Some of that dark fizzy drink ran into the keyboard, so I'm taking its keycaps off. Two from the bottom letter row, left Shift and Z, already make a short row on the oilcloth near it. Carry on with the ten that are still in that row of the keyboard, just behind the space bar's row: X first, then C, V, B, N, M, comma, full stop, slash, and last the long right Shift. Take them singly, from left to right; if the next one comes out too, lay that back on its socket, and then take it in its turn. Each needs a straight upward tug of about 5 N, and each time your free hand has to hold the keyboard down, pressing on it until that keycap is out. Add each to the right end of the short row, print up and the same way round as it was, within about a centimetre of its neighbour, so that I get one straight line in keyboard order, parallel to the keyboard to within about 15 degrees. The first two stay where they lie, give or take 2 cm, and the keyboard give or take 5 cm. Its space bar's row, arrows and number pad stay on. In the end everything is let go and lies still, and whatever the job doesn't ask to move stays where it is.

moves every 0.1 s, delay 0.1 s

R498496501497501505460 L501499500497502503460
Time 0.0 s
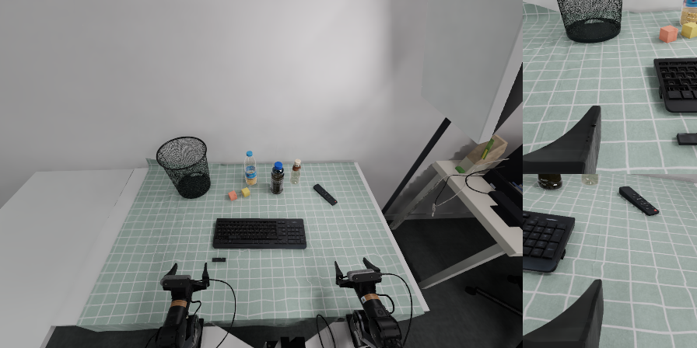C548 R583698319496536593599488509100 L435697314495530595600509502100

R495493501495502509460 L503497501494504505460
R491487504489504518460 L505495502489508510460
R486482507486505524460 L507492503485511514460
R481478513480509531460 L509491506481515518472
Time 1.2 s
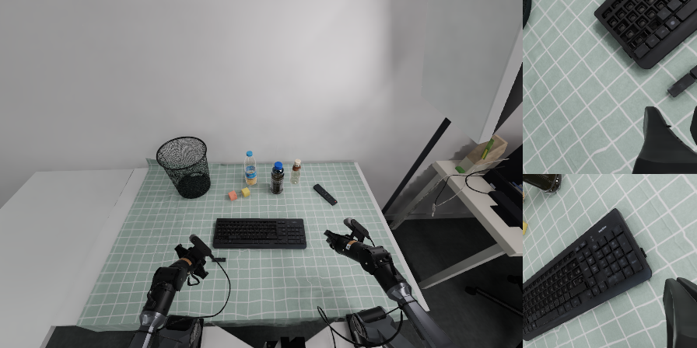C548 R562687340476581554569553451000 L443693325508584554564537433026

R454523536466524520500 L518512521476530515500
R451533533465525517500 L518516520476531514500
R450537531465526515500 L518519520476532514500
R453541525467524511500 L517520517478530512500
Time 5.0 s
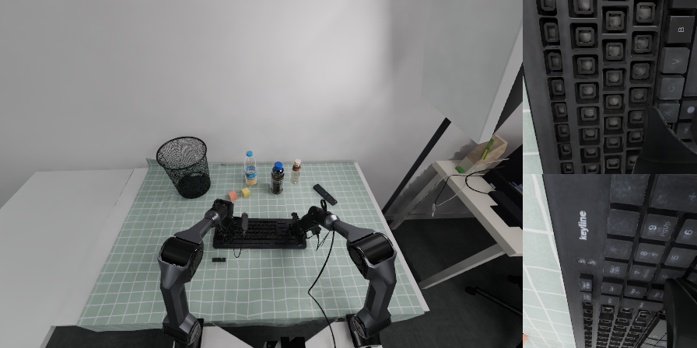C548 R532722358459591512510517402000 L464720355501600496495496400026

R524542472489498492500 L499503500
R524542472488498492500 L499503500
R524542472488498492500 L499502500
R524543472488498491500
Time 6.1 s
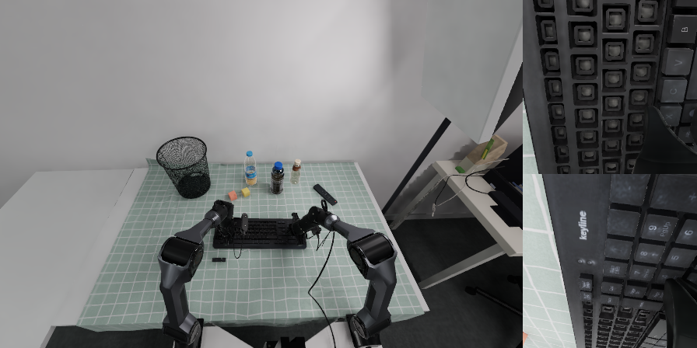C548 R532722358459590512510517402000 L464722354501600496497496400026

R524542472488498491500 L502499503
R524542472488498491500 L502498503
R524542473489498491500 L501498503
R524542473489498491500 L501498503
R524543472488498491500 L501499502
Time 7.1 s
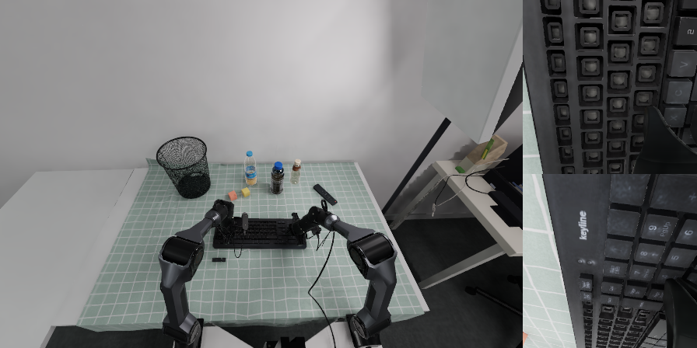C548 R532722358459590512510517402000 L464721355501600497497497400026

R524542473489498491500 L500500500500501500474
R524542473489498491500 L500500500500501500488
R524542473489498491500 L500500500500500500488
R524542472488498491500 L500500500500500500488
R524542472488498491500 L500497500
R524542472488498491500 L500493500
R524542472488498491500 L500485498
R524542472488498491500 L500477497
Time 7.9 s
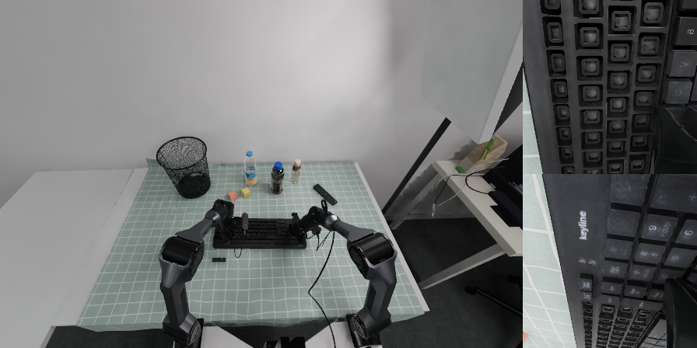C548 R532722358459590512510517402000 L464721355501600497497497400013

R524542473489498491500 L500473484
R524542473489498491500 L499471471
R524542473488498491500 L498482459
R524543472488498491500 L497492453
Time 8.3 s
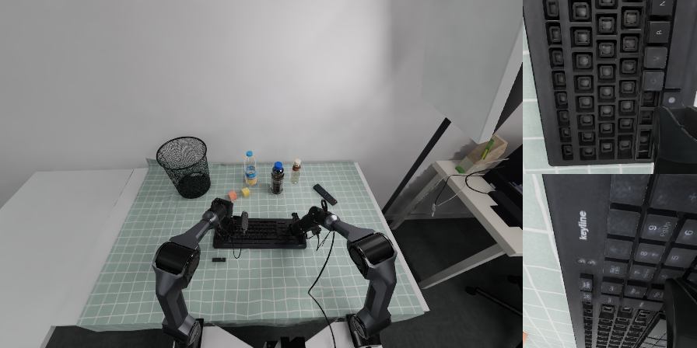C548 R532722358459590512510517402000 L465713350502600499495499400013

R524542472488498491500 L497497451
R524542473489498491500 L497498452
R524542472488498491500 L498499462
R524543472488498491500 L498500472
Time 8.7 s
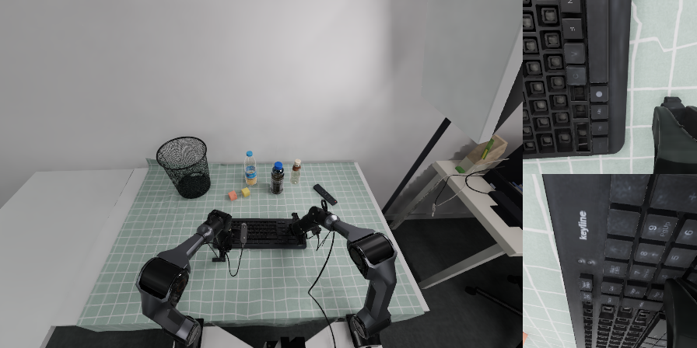C548 R532722358459590512510517402000 L464712336501600496495496400013

R524542472488498491500 L499500485
R524542473489498491500 L499500492
R524542473489498491500 L499500496
R524542473488498491500 L499500497
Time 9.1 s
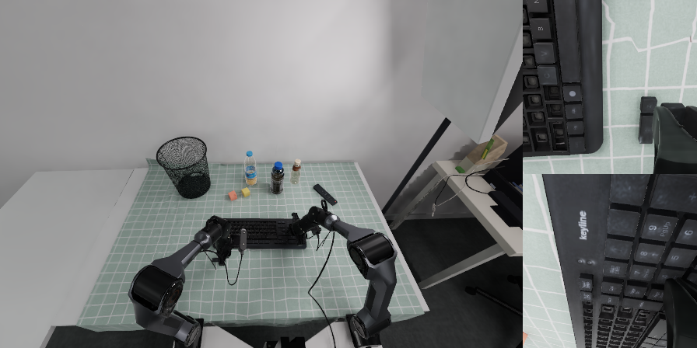C548 R532722358459590512510517402000 L464712331501600497496497400013

R524543472488498491500 L499500497
R524543472488498491500 L499500497
R524542473489498491500 L499500498
R524542472488498491500
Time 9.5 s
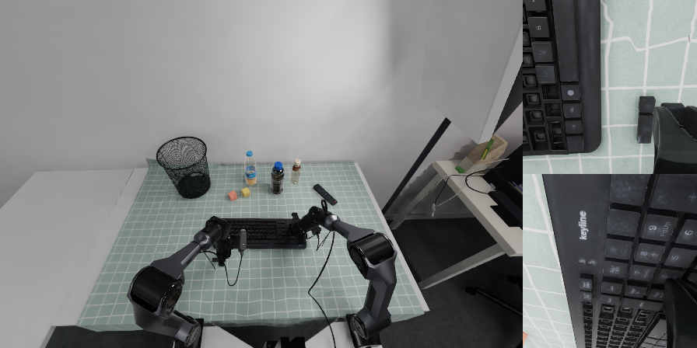C548 R532722358459590512510517402000 L464712330501600497496497400013

R524542472488498491500
R524542472488498491500
R524542473488498491500 L500505503
R524542473489498491500 L501510506
R524542473489498491500 L501520506
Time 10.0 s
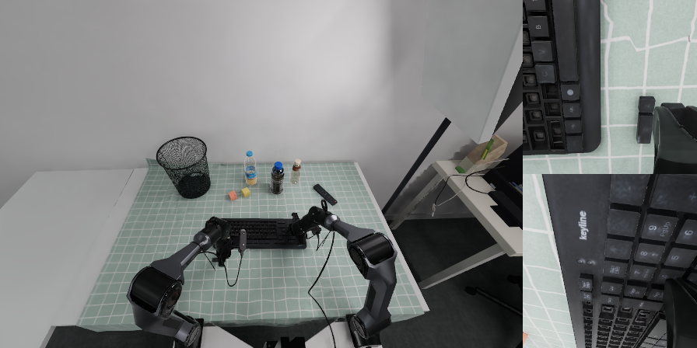C548 R532722358459590512510517402000 L464712331501600498496498400013

R524542473489498491500 L500529504
R524543472488498491500 L500530502
R524543472488498491500 L499526501
R524542472488498491500 L499520501
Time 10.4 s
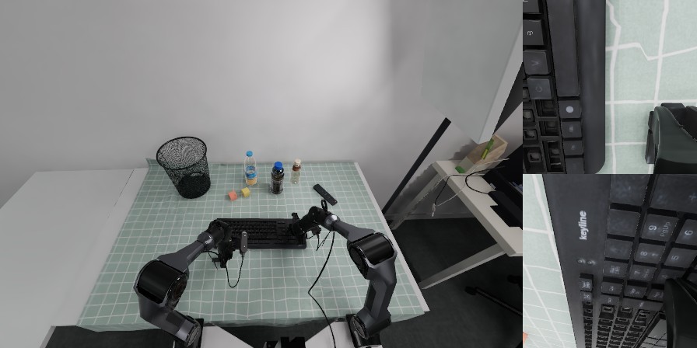C548 R532722358459590512510517402000 L465720332501600498496498400013

R524542472488498491500 L499516501
R524542472488498491500 L499512501
R524542472488498491500 L498510500
R524542472488498491500 L498507500
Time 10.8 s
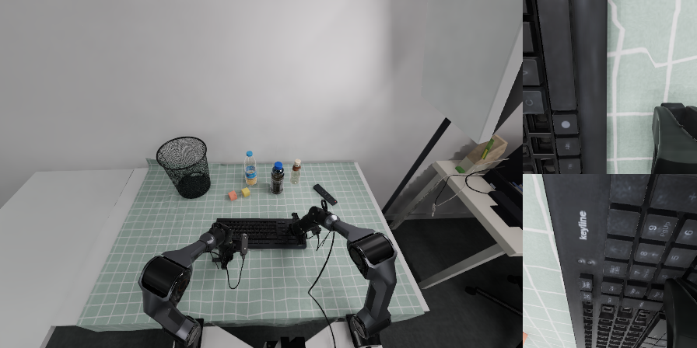C548 R532722358459590512510517402000 L465724332502600498496498400013

R524542473489498491500 L498505500
R524542473489498491500 L498504500
R524542473488498491500 L498504499
R524543472488498491500 L498503499
R524542472488498491500 L498503499
R524542473489498491500 L499503500
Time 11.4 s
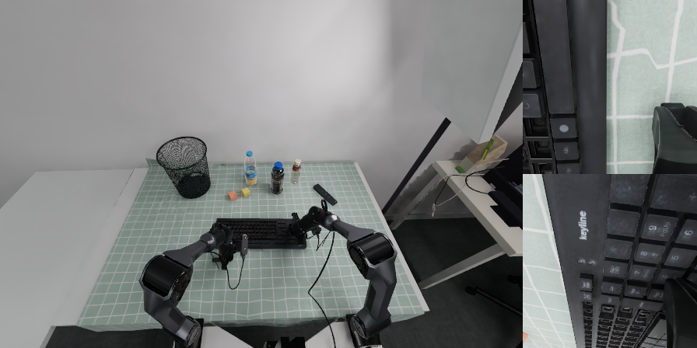C548 R532722358459590512510517402000 L465725332502600498496498400013

R524542472488498491500 L499502500
R524542472488498491500
R524542472488498491500
R524542473489498491500
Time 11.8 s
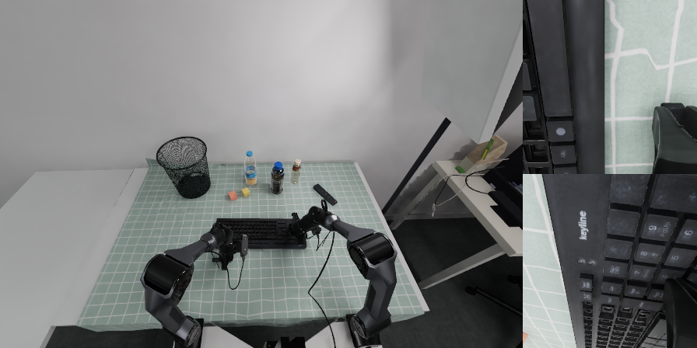C548 R532722358459590512510517402000 L465725332501600497496497400013

R524542473489498491500 L500496500500500499514
R524542473488498491500 L500492500500500499513
R524542472488498491500 L501481505500500500510
R524542472488498491500 L503470511
R524542473489498491500 L506469525
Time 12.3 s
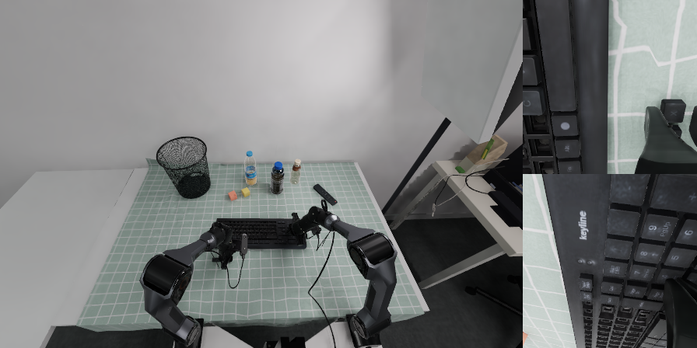C548 R532722358459590512510517402000 L465722333501600497496497400025

R524542473489498491500 L508474536
R524542472488498491500 L510484544
R524543472488498491500 L510492546
R524543472488498491500 L508501538
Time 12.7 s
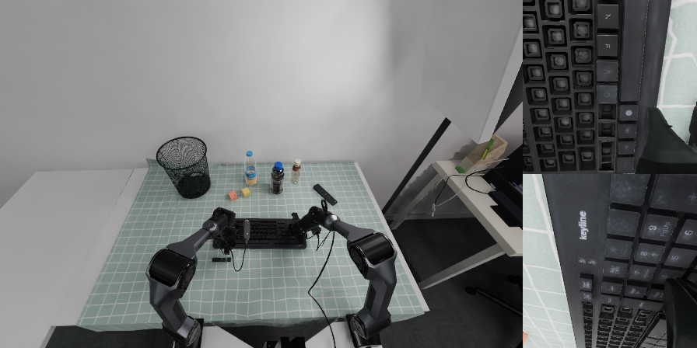C548 R532722358459590512510517402000 L468716346502600499497499400025

R524542472488498491500 L506507530
R524542472488498491500 L504511516
R524542472488498491500 L502512507
R524542473489498491500 L501509502
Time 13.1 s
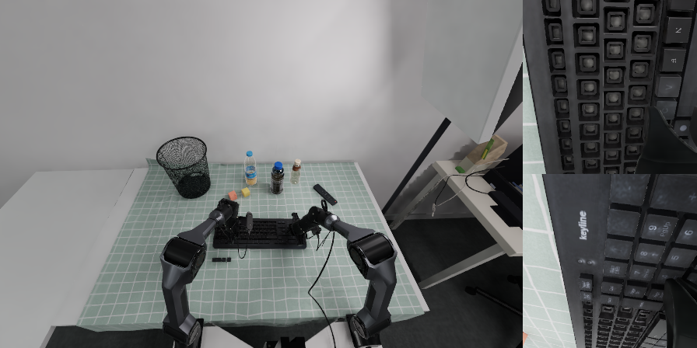C548 R532722358459590512510517402000 L469720354501600496497496400025

R524542473489498491500 L501506502
R524542473488498491500 L501503502
R524543472488498491500
R524542472488498491500
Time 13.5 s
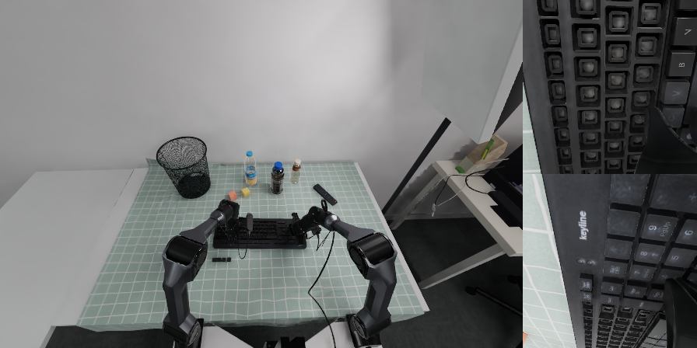C548 R532722358459590512510517402000 L469722355501600497497497400025

R524542473489498491500
R524542472488498491500
R524542472488498491500
R524542472488498491500
R524542473489498491500
R524542473489498491500 L500500500500499499476
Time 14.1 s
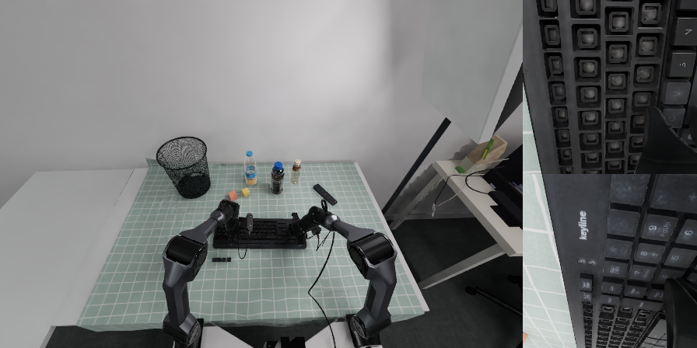C548 R532722358459590512510517402000 L469722355501600497496497400025

R524543473488498491500 L500500500500499499476
R524543472488498491500 L500500499500500500488
R524542472488498491500 L500500499499500500488
R524542472488498491500 L500500499499500500488
R524543472488498491500 L500496499
R524542473488498491500 L501493500
R524542473489498491500 L501486497
R524542473489498491500 L501479493
R524542473488498491500 L501479474
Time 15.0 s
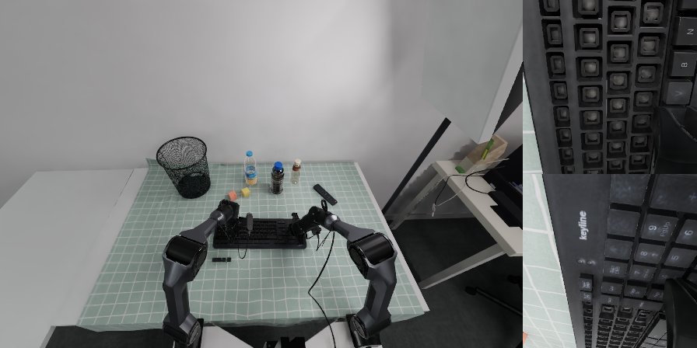C548 R532722358459590512510517402000 L469721355501600497496497400013

R524542472488498491500 L502480455
R524542472488498491500 L503493443
R524542473489498491500 L505504440
R524542473489498491500 L505514458
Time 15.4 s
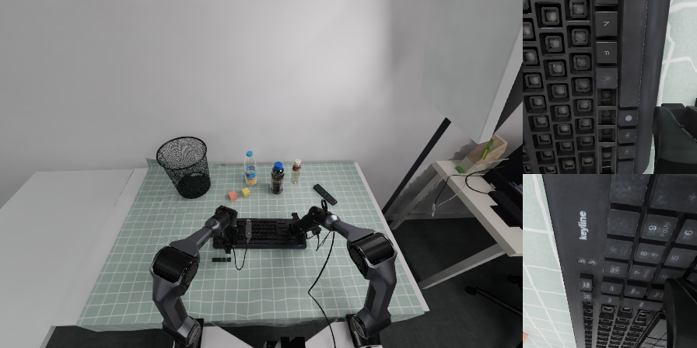C548 R532722358459590512510517402000 L468717338500600495495495400013

R524542473488498491500 L506520475
R524542472488498491500 L505519490
R524542472488498491500 L505516497
R524542473489498491500 L505511500
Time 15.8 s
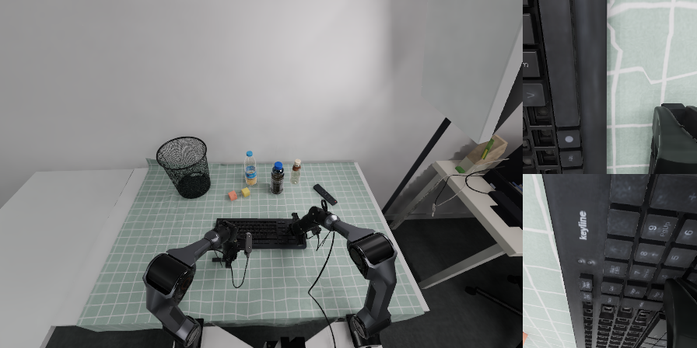C548 R532722358459590512510517402000 L469723332501600496496496400013

R524542473489498491500 L504509500
R524542473488498491500 L504505500
R524542472488498491500 L503503499
R524543472488498491500 L503502499
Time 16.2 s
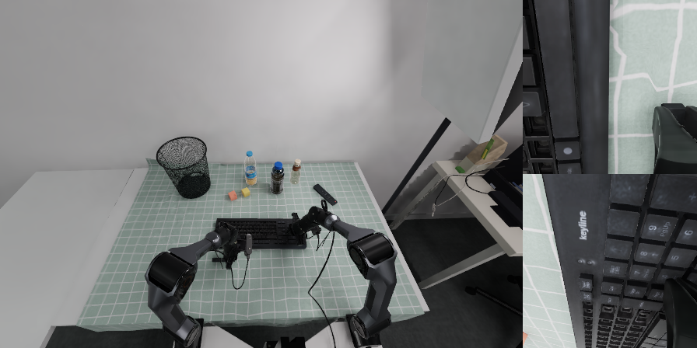C548 R532722358459590512510517402000 L469725332501600497496497400013

R524542473489498491500 L503501499
R524542473489498491500 L503501499
R524542472488498491500 L503501499
R524542472488498491500 L503501499
R524542472488498491500
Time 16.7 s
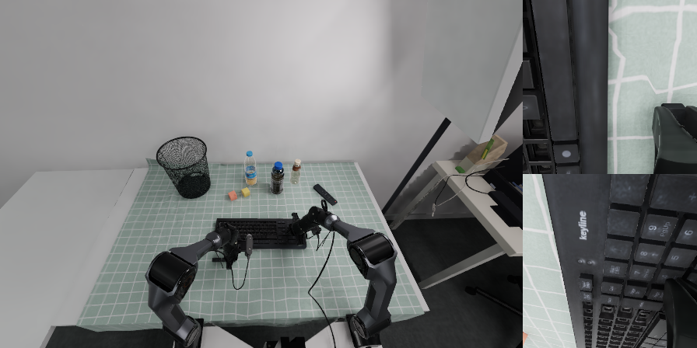C548 R532722358459590512510517402000 L469725332501600497496497400013

R524542472488498491500
R524542472488498491500
R524542473489498491500
R524542473489498491500 L500496501501500500514
R524542473488498491500 L500492501501500500513
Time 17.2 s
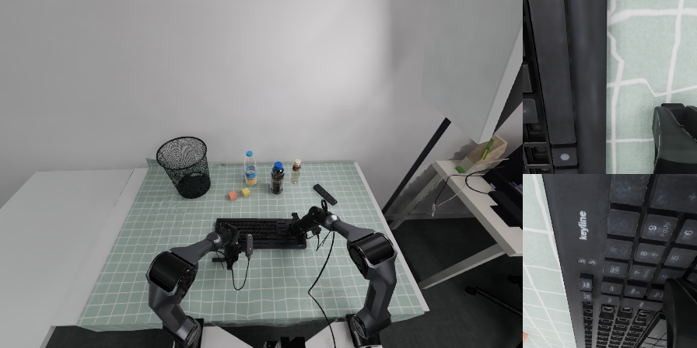C548 R532722358459590512510517402000 L470726332501600497496497400015

R524542472488498491500 L501481505500500500510
R524542472488498491500 L502470511
R524542473489498491500 L504469525
R524542473489498491500 L504473536
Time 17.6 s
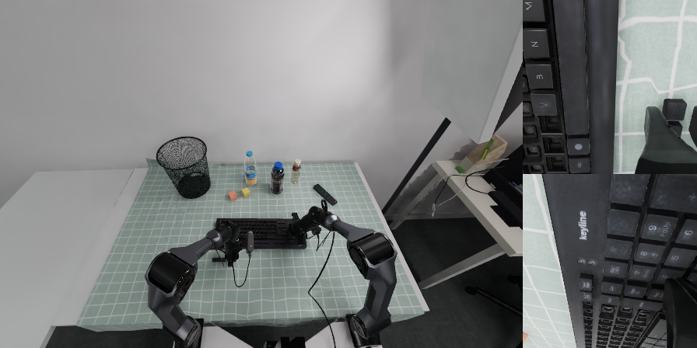C548 R532722358459590512510517402000 L471721335501600497497497400025

R524542473488498491500 L505483545
R524542472488498491500 L504492547
R524542472488498491500 L503502539
R524542473489498491500 L501508531
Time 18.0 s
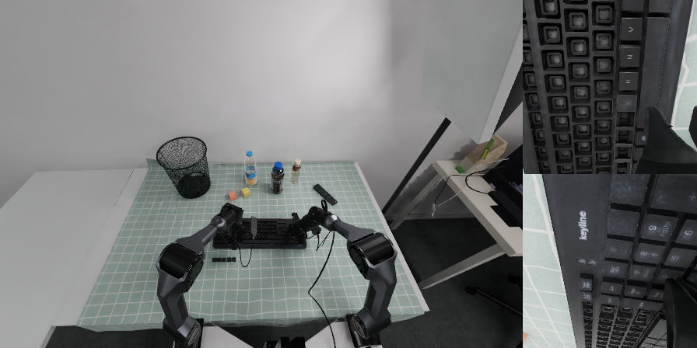C548 R532722358459590512510517402000 L474717351502600498497498400025

R524542473489498491500 L499511517
R524542473488498491500 L497511508
R524543472488498491500 L497508503
R524542472488498491500 L497506503
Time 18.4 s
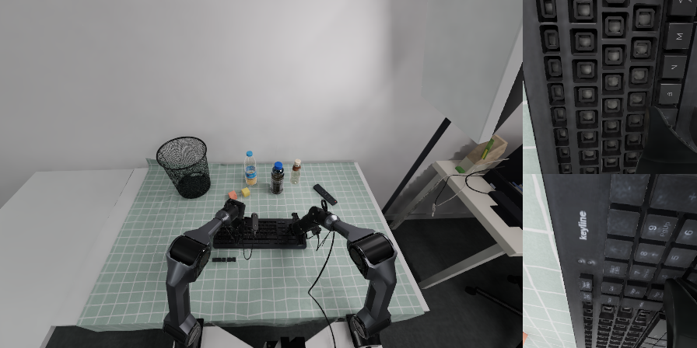C548 R532722358459590512510517402000 L475721354501600496496496400025

R524542473489498491500 L497503503
R524542472488498491500 L497502502
R524542472488498491500 L496500501
R524542472488498491500 L496500501
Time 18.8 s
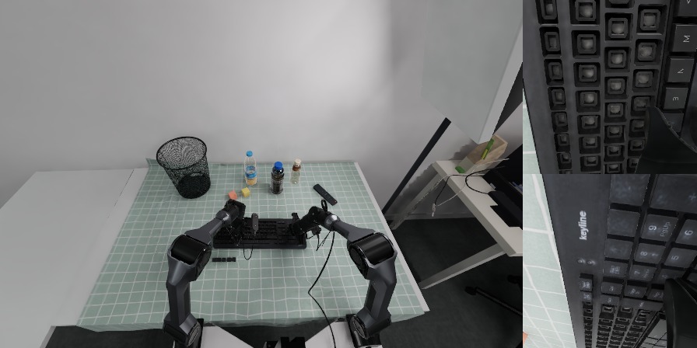C548 R532722358459590512510517402000 L475722355501600496496496400025

R524542473489498491500 L497500501
R524542473489498491500 L497500501
R524542473488498491500 L497500501
R524543472488498491500 L498500500
R524542472488498491500
R524542473489498491500
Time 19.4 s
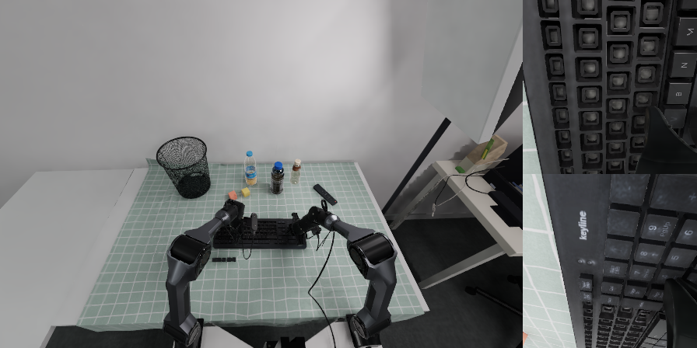C548 R532722358459590512510517402000 L474722355501600496496496400025

R524542472488498491500
R524542472488498491500
R524542472488498491500 L500499500500499500476
R524542473489498491500 L500499500501499500476
R524542473489498491500 L500499499500499500488
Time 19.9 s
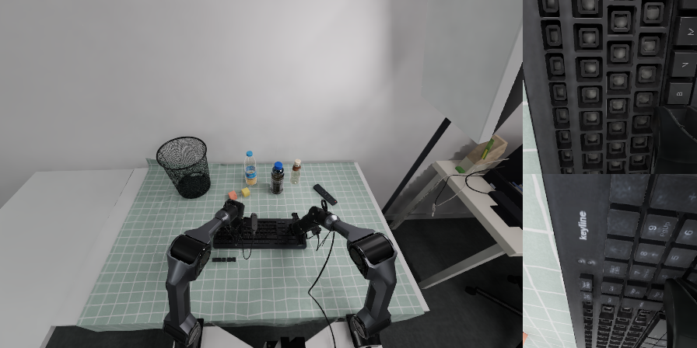C548 R532722358459590512510517402000 L474722355501600496496496400013

R524542473488498491500 L500499499500500500488
R524542472488498491500 L500499499500500500488
R524542472488498491500 L500496500
R524542473489498491500 L500492500
R524542473489498491500 L501486497
R524542473488498491500 L501479494
R524542472488498491500 L502479474
R524542472488498491500 L502481456
R524542473489498491500 L504495444
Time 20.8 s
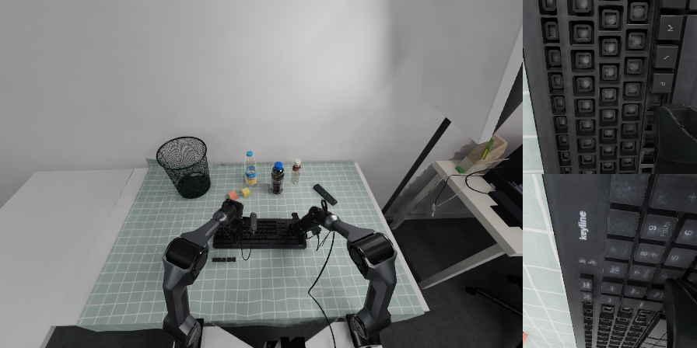C548 R532722358459590512510517402000 L474716349501600497497497400013

R524542473489498491500 L506506442
R524543472488498491500 L506516459
R524542472488498491500 L505521476
R524542472488498491500 L504521491
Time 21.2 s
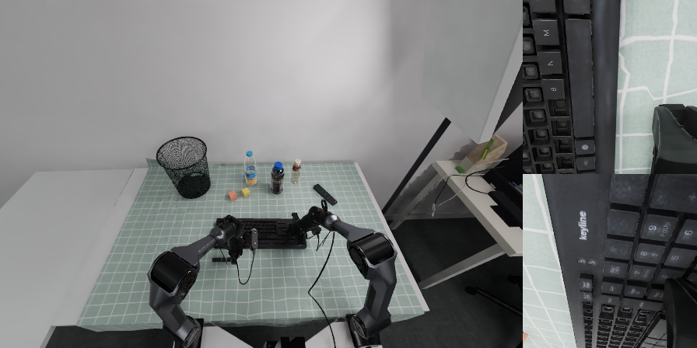C548 R532722358459590512510517402000 L474720333500600495497495400013

R524542472488498491500 L503517498
R524542473488498491500 L503513501
R524542473489498491500 L503511501
R524542473489498491500 L502507501
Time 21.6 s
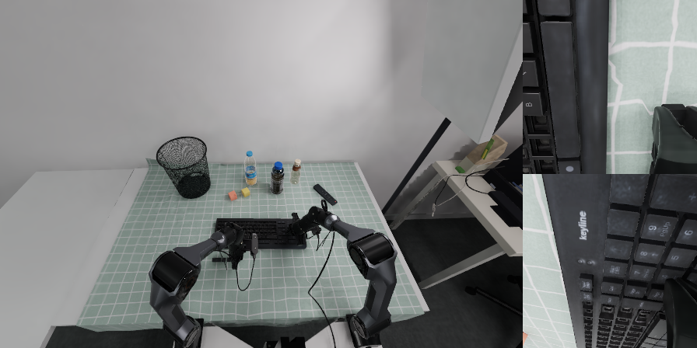C548 R532722358459590512510517402000 L475724332501600497497497400013

R524542473489498491500 L502504500
R524542472488498491500 L502503500
R524543472488498491500 L501503499
R524542472488498491500 L501502499
R524542472488498491500 L501502500
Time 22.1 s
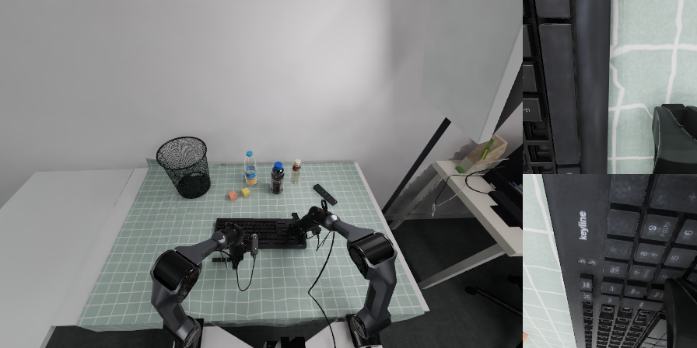C548 R532722358459590512510517402000 L475725332501600497497497400013

R524542472488498491500
R524542473488498491500
R524542473489498491500
R524542473489498491500
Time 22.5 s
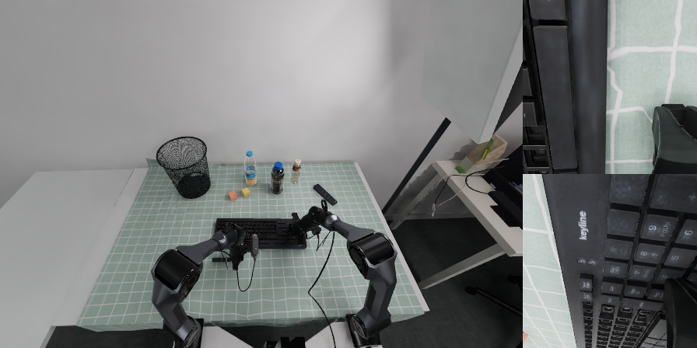C548 R532722358459590512510517402000 L475726332501600497497497400013

R524542473489498491500 L500495501500501500514
R524542472488498491500 L501491501500501500513
R524543472488498491500 L501480506500501500510
R524542472488498491500 L502470510
R524542472488498491500 L503469524
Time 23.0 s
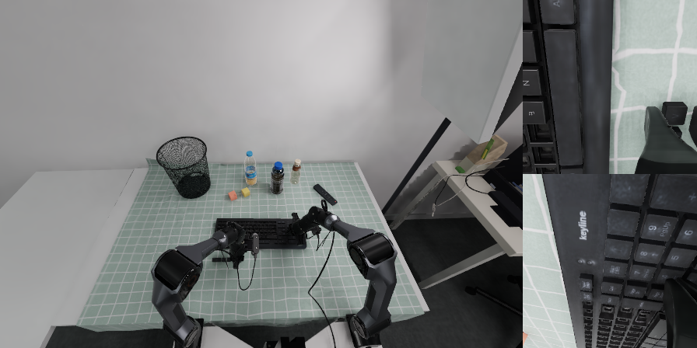C548 R532722358459590512510517402000 L476722334501600497497497400025

R524543472488498491500 L504473536
R524542473488498491500 L504483545
R524542473489498491500 L503492547499500500500
R524542473488498491500 L501502539
